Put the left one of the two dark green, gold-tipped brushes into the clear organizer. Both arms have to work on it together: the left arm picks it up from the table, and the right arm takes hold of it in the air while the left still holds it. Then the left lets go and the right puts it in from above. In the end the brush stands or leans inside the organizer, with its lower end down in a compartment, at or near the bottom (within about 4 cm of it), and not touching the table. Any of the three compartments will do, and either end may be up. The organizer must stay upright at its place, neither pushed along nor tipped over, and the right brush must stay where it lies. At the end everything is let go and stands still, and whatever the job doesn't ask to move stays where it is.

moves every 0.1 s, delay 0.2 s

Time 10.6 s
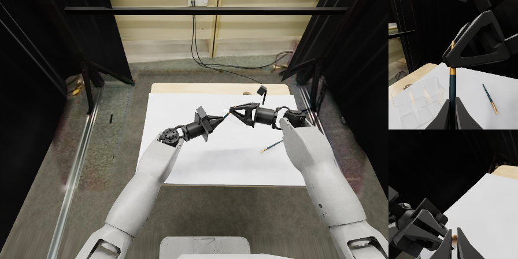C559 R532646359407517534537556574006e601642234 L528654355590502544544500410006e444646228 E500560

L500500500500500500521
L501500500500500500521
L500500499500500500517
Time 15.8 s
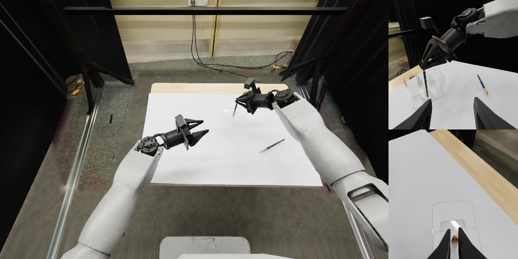C559 R546671391432557546556501583023e609629260 L510653346590503543544500410044e431644218 E500560

hold
hold
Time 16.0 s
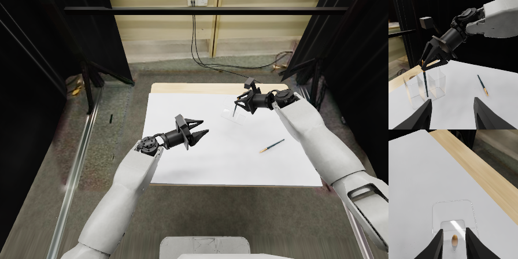C559 R546671391432557546556501583024e609629260 L510653346590503543544500410044e431644218 E500560

hold
R508491494500500500507
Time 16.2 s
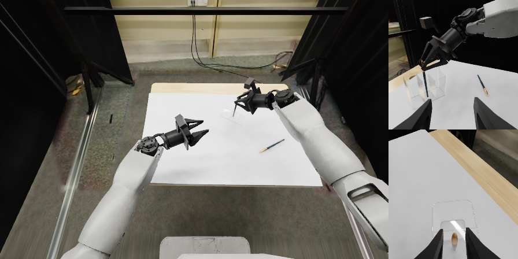C559 R546671391432557546556501583024e609629260 L510653346590503543544500410044e431644218 E500560

R516482488500500500507
R523471483500500500513
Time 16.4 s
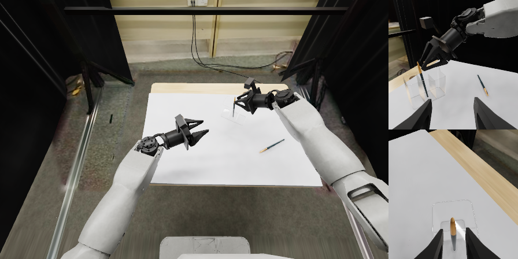C559 R546671390432557546556500583027e610629260 L510653346590503543544500410044e431644218 E500560

R533468483499501499510
R529472484499500499511
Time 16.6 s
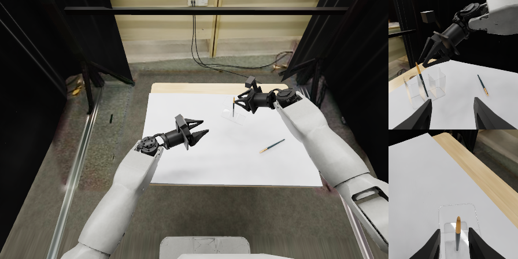C559 R548664388431556546556500583034e614628257 L510653346590503544544500410044e431644218 E500560

R520475487500500499507
R511488492
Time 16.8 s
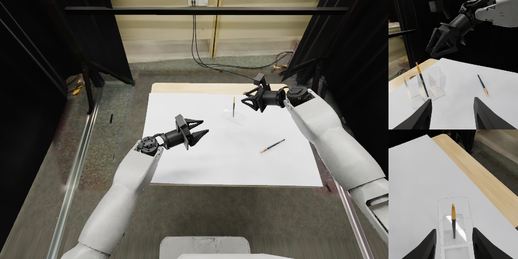C559 R555658385432557546556500583042e619626254 L510653346590503543544500410044e431644218 E500560

R502497495
R499502497
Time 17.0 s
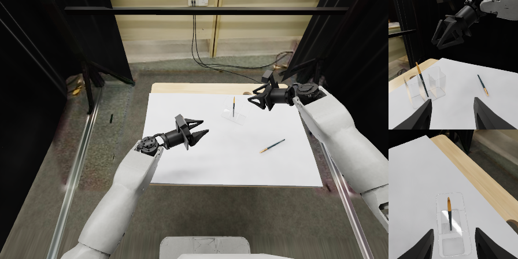C559 R559654384433557547557498582045e622625253 L510653346590503543543500410044e431644218 E500560

R500503498
R500502498
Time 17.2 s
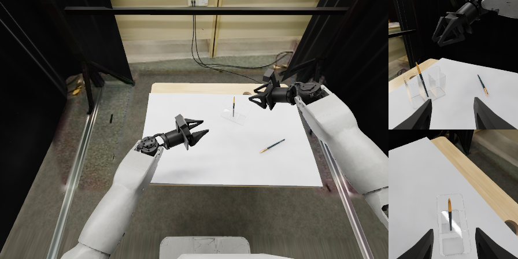C559 R558654384433557547557498582045e623625253 L510653346590503543544500410044e431644218 E500560

hold
hold
